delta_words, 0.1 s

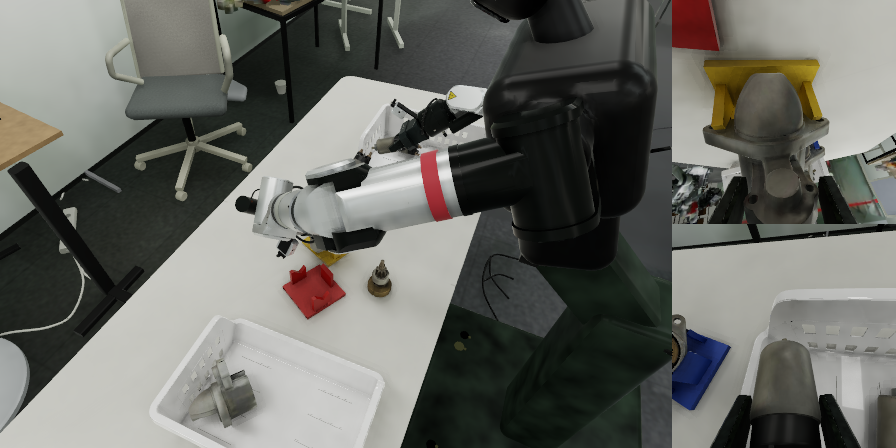R 187 803 1094, -73 68 9, 26 15 95, 49. L -47 785 745, 33 75 57, -75 -16 65, 52. Camera 913, 0 73 68, 100 0 0

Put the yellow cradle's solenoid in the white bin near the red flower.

R right 13 down 52 away 12 tipaway 7 cw 4 tipright 3 close 43 L right 0 close 41
